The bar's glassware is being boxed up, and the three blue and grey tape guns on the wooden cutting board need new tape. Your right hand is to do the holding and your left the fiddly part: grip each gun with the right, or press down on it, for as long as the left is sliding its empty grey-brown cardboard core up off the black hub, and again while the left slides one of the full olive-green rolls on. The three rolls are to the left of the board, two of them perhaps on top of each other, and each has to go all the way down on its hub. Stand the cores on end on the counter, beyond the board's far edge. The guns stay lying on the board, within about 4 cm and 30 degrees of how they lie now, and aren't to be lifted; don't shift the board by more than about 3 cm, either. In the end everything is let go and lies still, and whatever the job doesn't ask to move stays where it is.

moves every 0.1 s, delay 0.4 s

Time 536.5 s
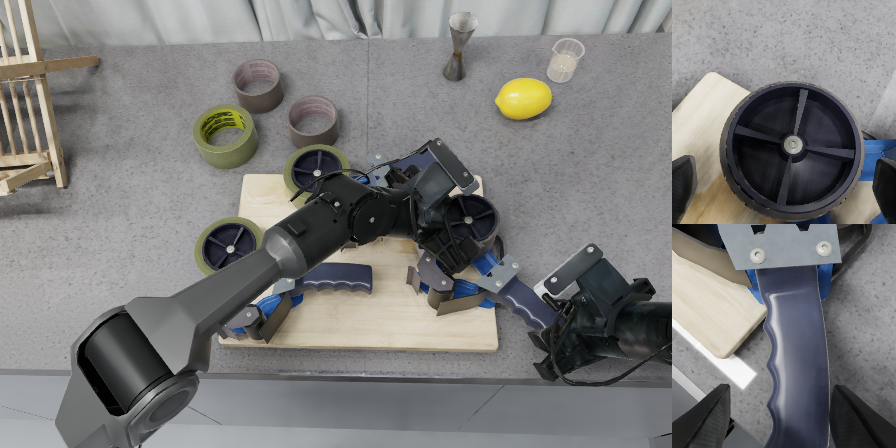C562 R553660300471590533581504559051 L531662337560574531547499412096

R503508504501500497500 L507501499
R503507504502500497500 L507502499
R503508504502500497500 L508503499
R502505503503500497500 L506503498
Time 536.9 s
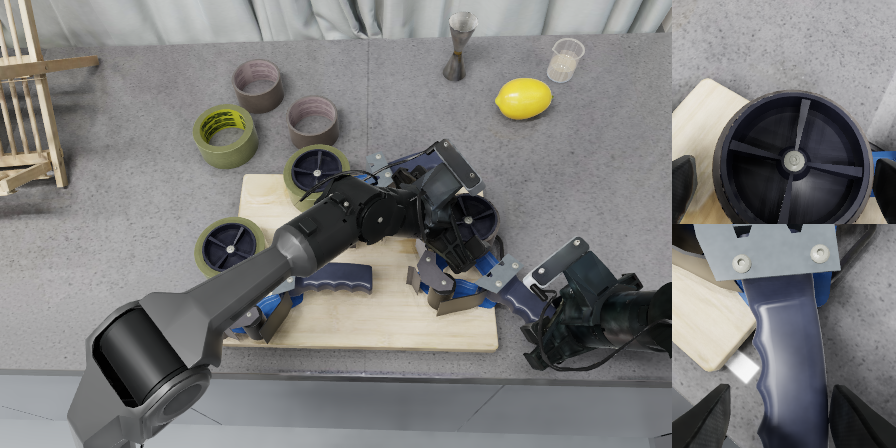C562 R552664302473591530581505558051 L534664338561573531546499411096

R503502502503500497500 L504502497
R503499502503500497500 L503502497
R504499501503500497500 L502502496
R504499501503499497500 L502501496
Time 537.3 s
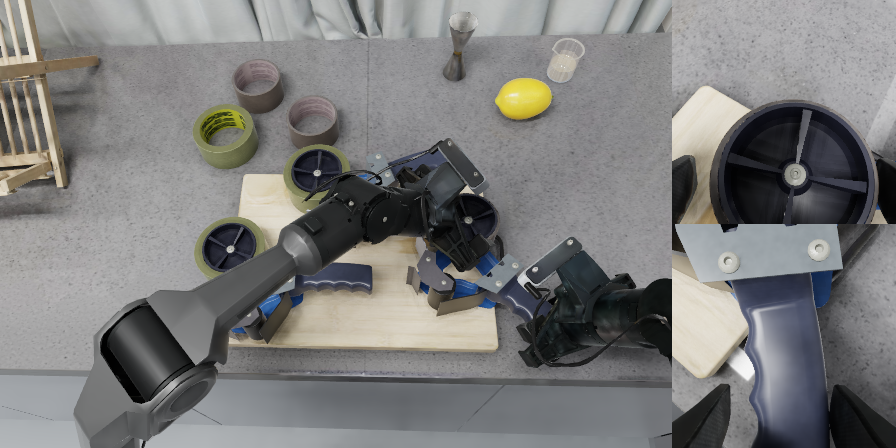C562 R552667303473592530581505558051 L535665339562572531546499411096

R505499501503499497500 L502501496
R504498501502499497500 L502502496
R503498500502500498473 L501502497
R501498500502500499473 L501502497
